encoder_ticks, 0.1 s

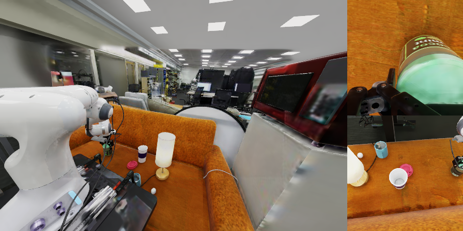R joints 35 90 16 -59 -25 145 44, 460 480 67, -4 -1 -100, -17 98 0, 88. Camera -65 -427 817, 87 33 -35, 39 -92 10
2444,3072,2230,1376,1765,3695,2552,88

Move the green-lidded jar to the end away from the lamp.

2432,2931,2221,1172,1750,3757,2606,88
